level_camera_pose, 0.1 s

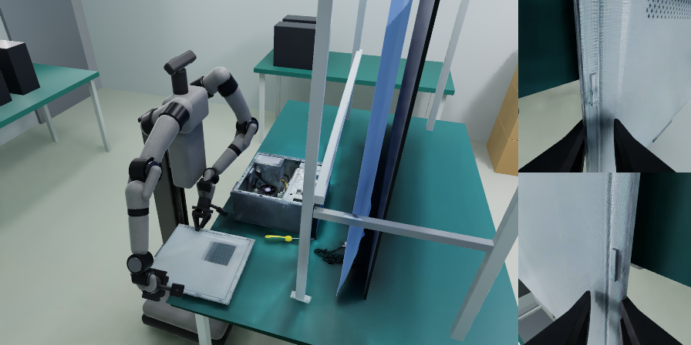R -344 1125 924, 18 75 64, -20 66 -72, 22. L -259 1127 1220, -20 71 -68, -19 -70 -68, 21. Camera 1153, 0 56 83, 100 0 0
R414781481518575564480566428022 L435782555480571432481430432021

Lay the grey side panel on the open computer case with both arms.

R415776482518573566480568430015 L436775553480569430482428433015
